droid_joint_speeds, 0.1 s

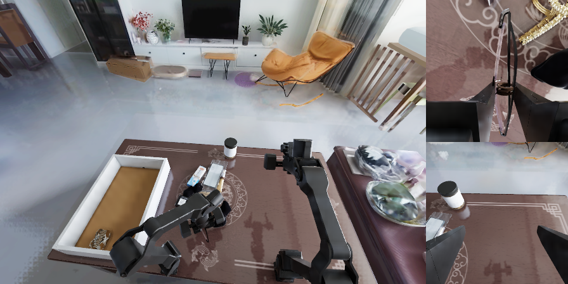R joints 0 70 74 -43 0 1, 357 -231 295, 77 0 -63, -2 -100 -2, 86. L joints -42 74 42 -57 0 -66, 139 105 56, 1 0 -100, 41 -91 0, 17. Camera -128 35 888, 70 5 -72, 5 -100 -1

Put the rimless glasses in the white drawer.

[0.00, 0.00, 0.00, 0.00, 0.00, 0.00, 0.00, 0.10, -0.01, 0.16, -0.20, 0.00, 0.03, 1.00]
